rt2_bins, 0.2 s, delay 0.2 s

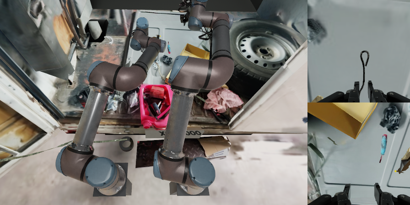R 938 -247 253, 53 0 -85, 0 100 0, 44. L 950 62 21, 34 1 -94, -1 100 0, 17. Camera -118 11 930, 53 -2 -85, -1 -100 2

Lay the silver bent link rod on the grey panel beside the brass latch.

0 128 128 128 128 128 128 126 128 128 128 128 128 128 151
